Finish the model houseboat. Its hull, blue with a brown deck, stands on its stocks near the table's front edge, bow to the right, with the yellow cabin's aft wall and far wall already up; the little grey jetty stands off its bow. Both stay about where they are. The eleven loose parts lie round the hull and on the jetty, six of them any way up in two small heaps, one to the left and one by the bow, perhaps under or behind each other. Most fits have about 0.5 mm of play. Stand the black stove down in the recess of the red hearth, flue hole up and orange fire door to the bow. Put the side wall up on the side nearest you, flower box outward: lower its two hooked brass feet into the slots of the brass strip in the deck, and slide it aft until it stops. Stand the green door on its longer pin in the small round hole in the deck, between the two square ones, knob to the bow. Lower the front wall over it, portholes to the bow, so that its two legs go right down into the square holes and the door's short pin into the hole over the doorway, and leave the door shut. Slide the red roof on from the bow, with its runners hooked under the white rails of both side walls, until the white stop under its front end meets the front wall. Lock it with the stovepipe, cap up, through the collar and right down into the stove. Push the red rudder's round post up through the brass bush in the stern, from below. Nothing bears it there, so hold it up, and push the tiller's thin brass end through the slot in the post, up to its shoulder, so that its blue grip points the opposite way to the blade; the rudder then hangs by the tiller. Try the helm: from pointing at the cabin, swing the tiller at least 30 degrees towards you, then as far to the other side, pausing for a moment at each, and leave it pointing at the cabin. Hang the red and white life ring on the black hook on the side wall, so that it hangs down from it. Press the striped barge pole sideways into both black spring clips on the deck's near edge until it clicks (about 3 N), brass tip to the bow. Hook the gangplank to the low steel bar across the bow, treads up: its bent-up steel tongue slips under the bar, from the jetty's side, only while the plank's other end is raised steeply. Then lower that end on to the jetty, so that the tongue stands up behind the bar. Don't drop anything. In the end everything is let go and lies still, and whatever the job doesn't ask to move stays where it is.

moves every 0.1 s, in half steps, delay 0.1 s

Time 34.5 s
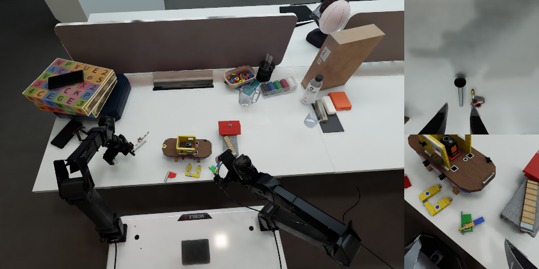C560 R519720336452569554575501566088 L414739368522594527423500564022

L515548510500508500500
L509538510500506500500
L503526510
L502526508
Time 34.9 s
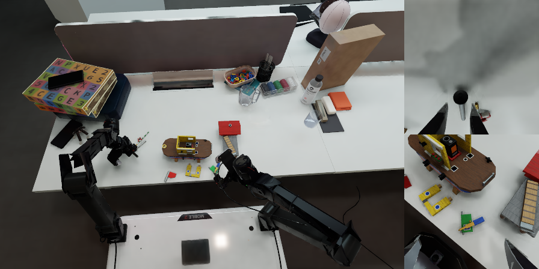C560 R519720336452569554575501566088 L416746370523594526425500566022

L503518503
L502510501
L500506500501500502478
L499506498501500502478
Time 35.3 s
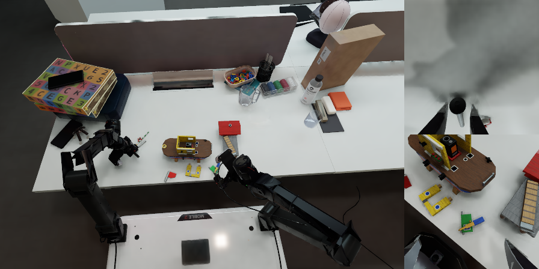C560 R519720336452569554575501566088 L417748371523594526425500567017

L499506498499500502490
L499506496498500501495
L499504496498500501495
L499504496498500501495
L498488499
L498470499
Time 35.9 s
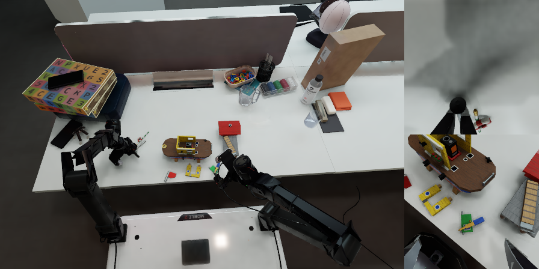C560 R519720336452569554575501566088 L417748371523594526426500567006

L498456499
L499448504
L499464504
L499482502
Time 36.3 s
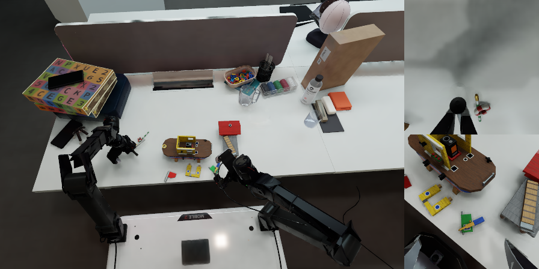C560 R519720336452569554575501566088 L417742370523594525426501567006

L499490502
L499490504
L500490506
L499494504
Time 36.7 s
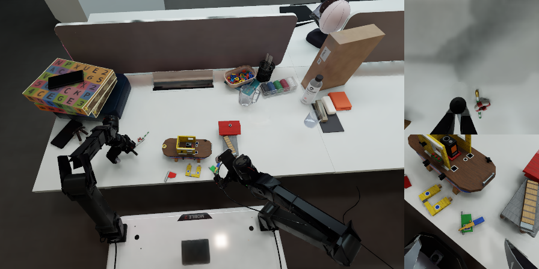C560 R519720336452569554575501566088 L417741370523594525426500567006

hold
hold
hold
L473502491502494499494
L443504481502490499494
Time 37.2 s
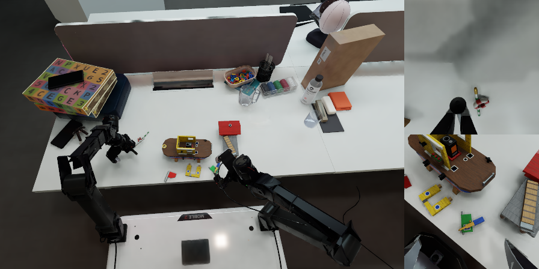C560 R519720336452569554575501566088 L417740370523594526425500567006

L425506477502486499494
L453504486502492499494
L459502487502494499494
L445502482501492498494
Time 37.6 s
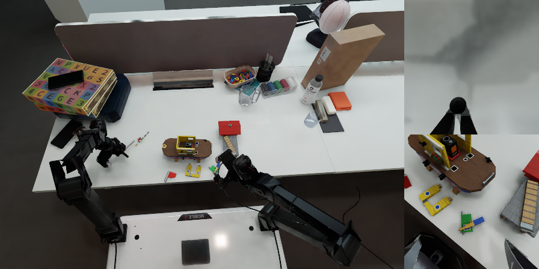C560 R519720336452569554575501566088 L405741367520594528420499560006

L429504476501488498494
L454504484499492498494
L460504484501492498494
L449506481501490498494
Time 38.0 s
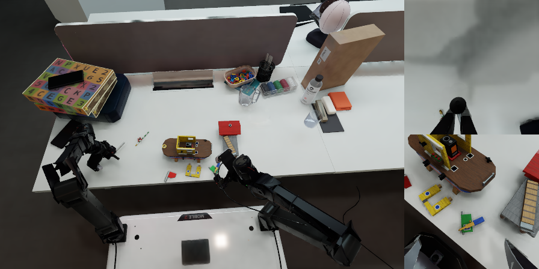C560 R519720336452569554575501566088 L395741364519594530416499554006

L435508477501488498494
L454506484500492500494
L470512488501496498494
L472516489499496498494
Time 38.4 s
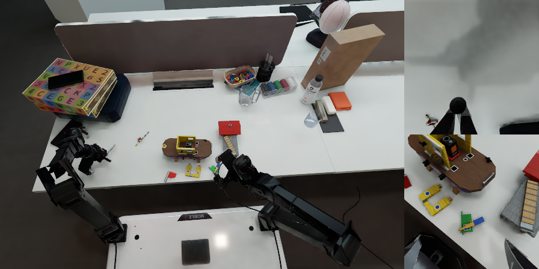C560 R519720336452569554575501566088 L384741360516593532412499548006

L474518491501496498494
L477516492
L482514495501498498494
L488512495
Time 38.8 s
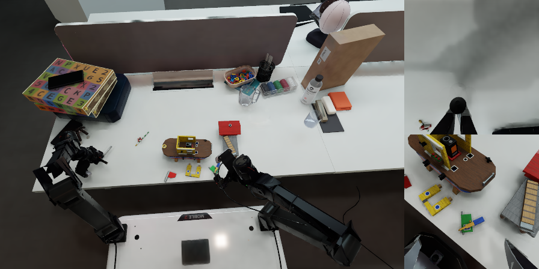C560 R519720336452569554575501566088 L380743359516593533411499546006

L495514497
L500518500
L502522501
L502522501
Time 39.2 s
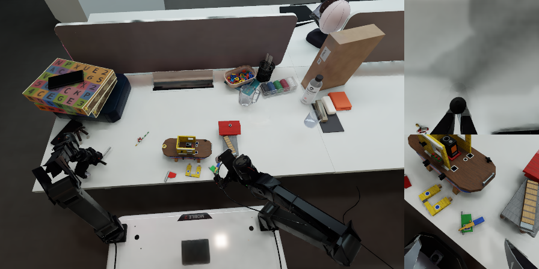C560 R519720336452569554575501566088 L379745358516593533411499546006

L502516501
L502510499
L502506499
L502506499
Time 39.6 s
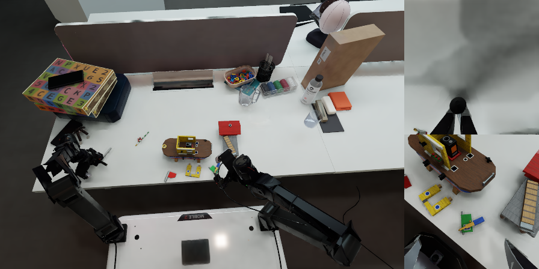C560 R519720336452569554575501566088 L378747358516593533411499546006

L502506499
L502506499
L502504499
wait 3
L500502500500498500514
L500500500500498500508
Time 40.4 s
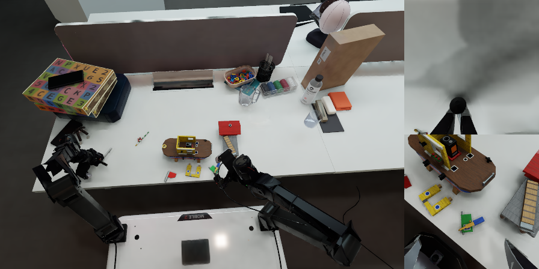C560 R519720336452569554575501566088 L379748358517593533411500546007

L500500500498498501505
hold
hold
hold
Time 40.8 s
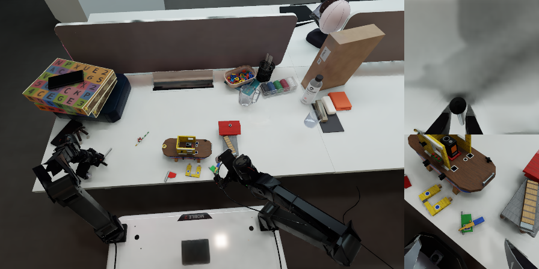C560 R519720336452569554575501566088 L379748358517593534411500545014

hold
hold
hold
hold
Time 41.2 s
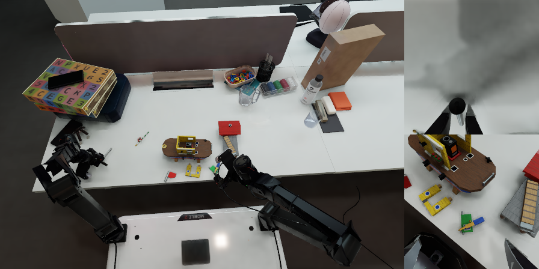C560 R519720336452569554575501566088 L378748358516593533411500545014

L501468498501504502500
L501434496503508503500
L517442493506536513500
L535470490506564521500
L543494484506580528506
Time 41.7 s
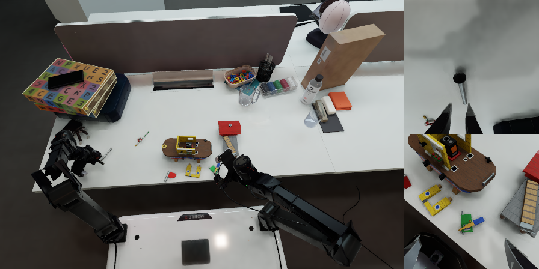C560 R519720336452569554575501566088 L379740357516593533417495555014

L544496486508586529506
L539496489510586528505
L539498489510586528500
L540498489510588528500
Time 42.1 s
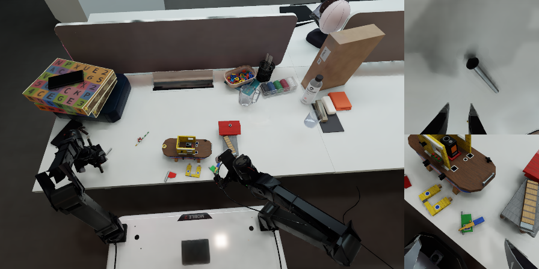C560 R519720336452569554575501566088 L387739355516595528457481588020

L540496489510588528500
L539496489511586526507
L539498489511586526507
L539498489511586526508
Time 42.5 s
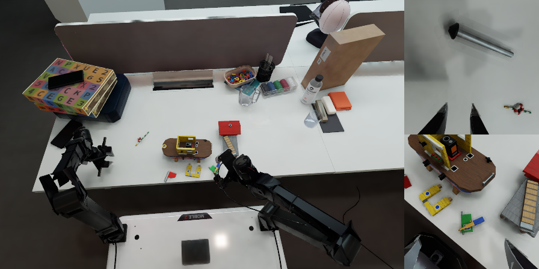C560 R519720336452569554575501566088 L395739353516596525511473596024

L539496491511588526505
L537496492511588526500
L539498489511588524500
L539498489511586524500
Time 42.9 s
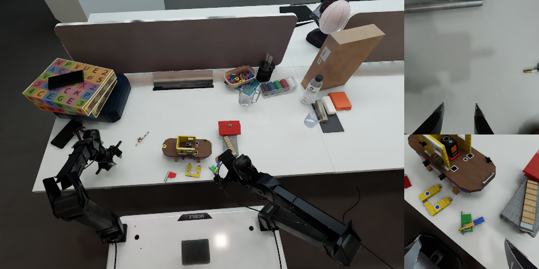C560 R519720336452569554575501566088 L402739351515596522562473574030

L539498489511586524500
L539496491511586524507
L537496492510588522507
L537498492510588522508
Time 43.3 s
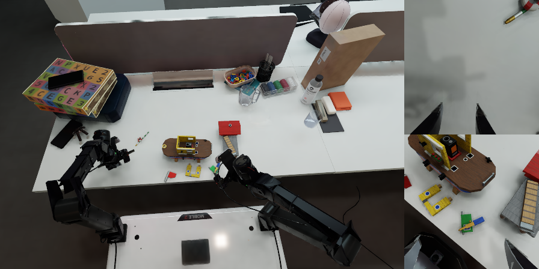C560 R519720336452569554575501566088 L410739349513597520593481530034

L539498489510588522505
L541498491512588521506
L539496491512588521500
L538496494512588521500
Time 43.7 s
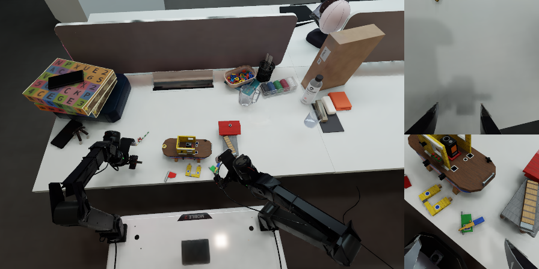C560 R519720336452569554575501566088 L417739346511598518597493476042

L538496494512586521500
L540498493512586520505
L540498493512588520505
L540498495512588520506
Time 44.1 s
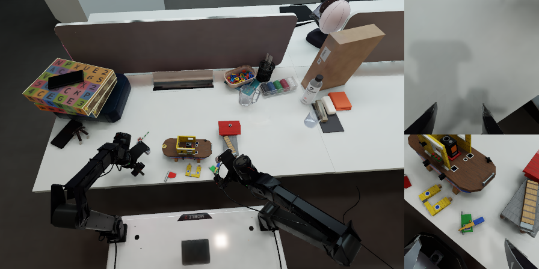C560 R519720336452569554575501566088 L425739344509598518571506430046

L540496495512588520500
L540496495512586520506
L542496493512586520505
L542498493512588520500
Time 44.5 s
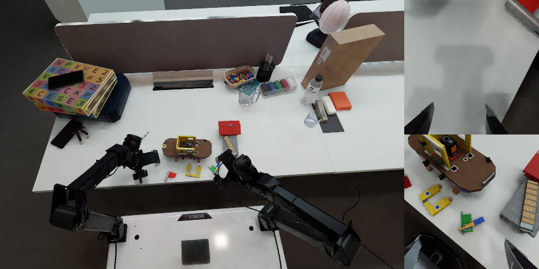C560 R519720336452569554575501566088 L432739343507598518523516404052

L542496494512588520500
L540496495512588520500
L542496494512586520500
L543496496510586520500
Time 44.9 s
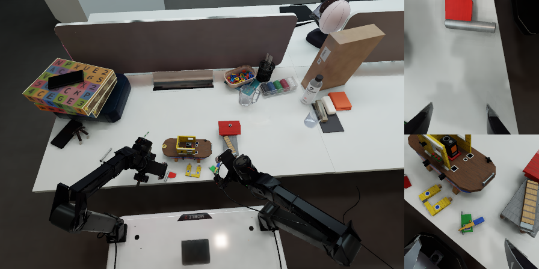C560 R519720336452569554575501566088 L440739340506598520468520407054

L543498496509586518500
L542498494510588520500
L542498493510588520500
L544496494510588520500
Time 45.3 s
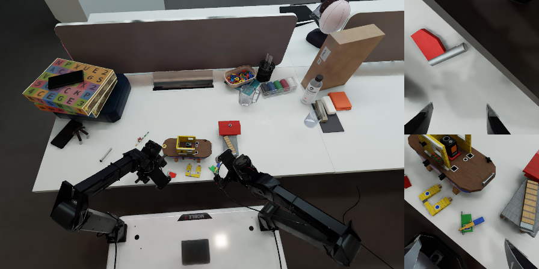C560 R519720336452569554575501566088 L447739339504598521423517438054

L544496494510586520500
L544496494512586520500
L542498494510586520500
L544496494510588520500
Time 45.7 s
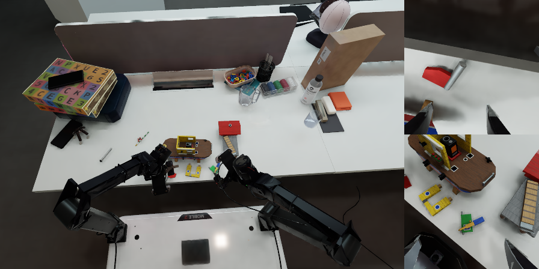C560 R519720336452569554575501566088 L455738337504597523401507487054

L544496494510588520500
L528498496508558512500
L513498503505526505500
L503498503502506501500
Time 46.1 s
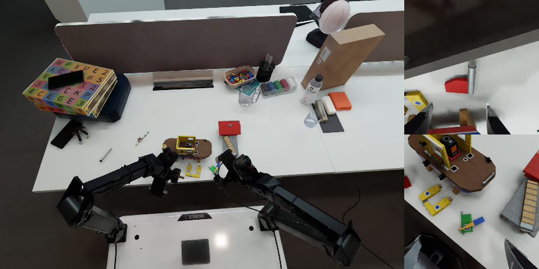C560 R519720336452569554575501566088 L461738335505597525405498530054

hold
hold
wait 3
L507522509
L510542514501500502500
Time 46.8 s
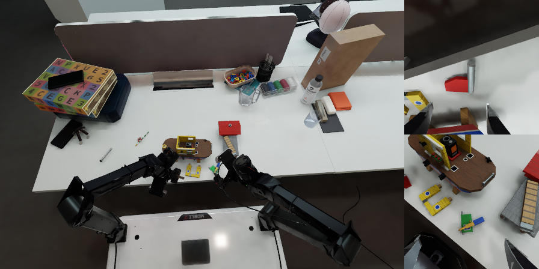C560 R519720336452569554575501566088 L462738335505597525405497532054

L508546514
L503536512501500502500
L501528510
L500524506
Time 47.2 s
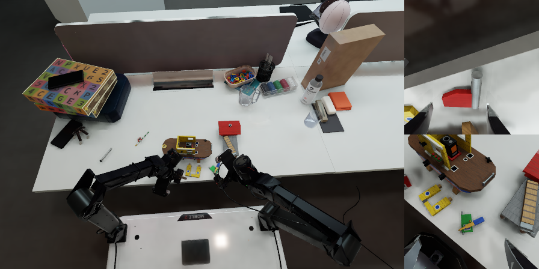C560 R519720336452569554575501566088 L463746337504597525405496532054

L499514502
L498506501
L496506501499498502475
L496506499499498502475
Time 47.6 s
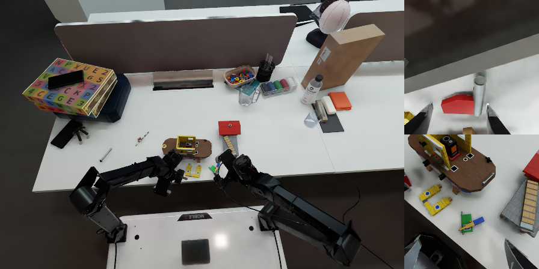C560 R519720336452569554575501566088 L464748338505597526406496533049

L493504498499498502484
L493504498499498502489
L493504498499500502489
L493504498499500502489
L495488497
L495470497
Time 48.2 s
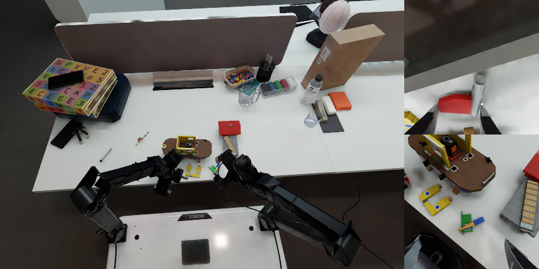C560 R519720336452569554575501566088 L464748338505597525406496533041

L498456499
L505446505
L505464505
L504482501
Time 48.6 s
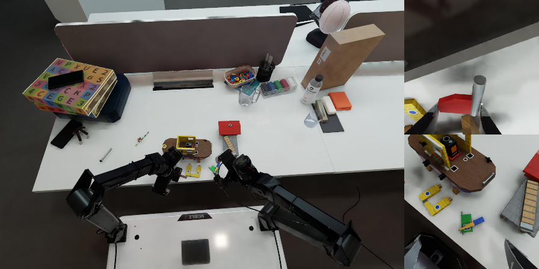C560 R519720336452569554575501566088 L463742338503597524406494533041

L505490503
L507490504
L507490504
L507490504503500495490
L505492503
